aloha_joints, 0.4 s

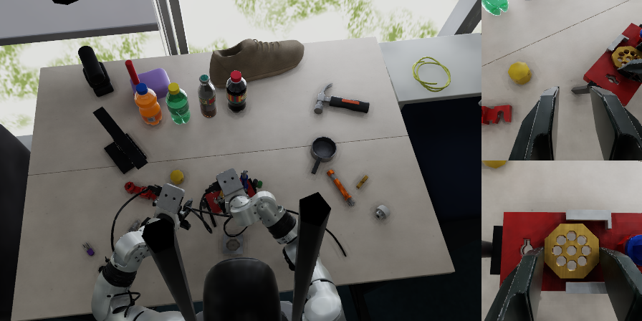R joints -61 -6 23 11 96 70 -75, 346 23 83, 56 22 -80, 37 -93 0, 42. L joints -35 56 -1 -28 -87 71 26, 323 131 141, 72 -38 -58, -46 -89 0, 24. Camera -27 12 1047, 44 -3 -90, -8 -100 -1
[-0.608, 0.985, -0.015, -0.493, -1.514, 1.231, 0.449, 0.29, -1.060, -0.106, 0.403, 0.200, 1.673, 1.221, -1.317, 0.51]

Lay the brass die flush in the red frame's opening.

[-0.608, 0.985, -0.015, -0.493, -1.514, 1.231, 0.449, 0.30, -1.059, -0.106, 0.404, 0.200, 1.672, 1.219, -1.330, 0.00]
